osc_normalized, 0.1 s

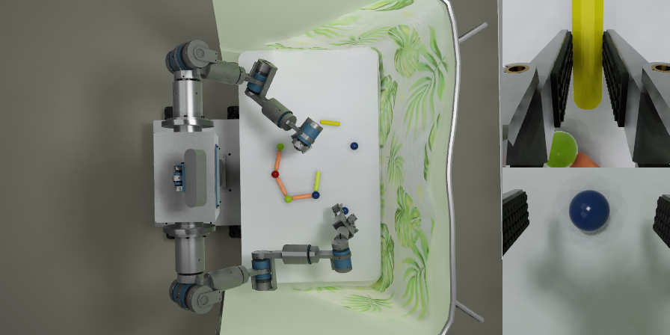R 602 -170 69, 28 21 -94, 59 -80 0, 74. L 428 141 67, 17 12 -98, 55 -84 0, 18. Camera 163 26 1991, 2 0 -100, 100 -2 2

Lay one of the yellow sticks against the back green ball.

[0.000, 0.000, 0.000, 0.000, 0.000, 0.000, -0.60, -0.036, -0.024, -0.004, 0.002, 0.002, -0.142, 0.77]
